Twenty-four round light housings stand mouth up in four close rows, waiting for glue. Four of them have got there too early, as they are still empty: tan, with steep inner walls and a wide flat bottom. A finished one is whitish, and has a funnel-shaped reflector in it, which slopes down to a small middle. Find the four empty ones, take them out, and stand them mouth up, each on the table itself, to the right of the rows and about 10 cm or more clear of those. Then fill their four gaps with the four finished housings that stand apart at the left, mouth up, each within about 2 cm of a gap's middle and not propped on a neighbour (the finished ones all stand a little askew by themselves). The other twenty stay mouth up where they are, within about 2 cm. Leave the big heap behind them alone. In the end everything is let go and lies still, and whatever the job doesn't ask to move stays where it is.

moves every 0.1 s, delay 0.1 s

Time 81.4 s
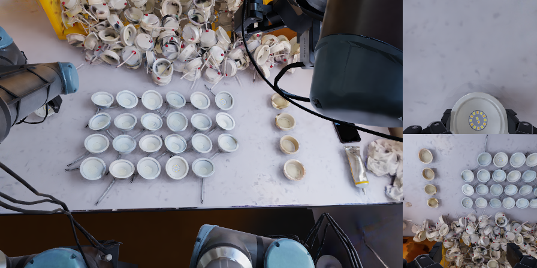C563 R540585338497589545400499495087 L391708370500600500401500512073

L523443493
L547456485500505500490
L568471479500506500490
L587485472500509500490
L599494468500510500490
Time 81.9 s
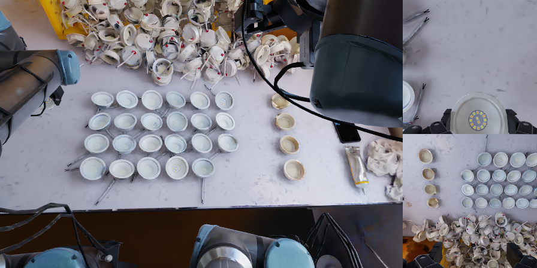C563 R540585338497589545400499495087 L401693368500600500401500515073

L606499465500512500490
L610502464500513500490
L611503463500514500490
L612503463500515500490
L612503463500516500490
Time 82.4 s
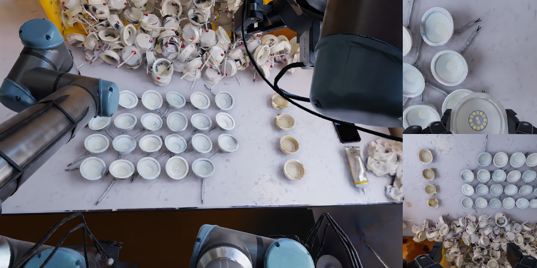C563 R540585338497589545400499495087 L429692359500600500403500526073

L612503463500517500490
L613503463500517500490
L613503463500517500490
L613503462500517500490
L613503462500517500490
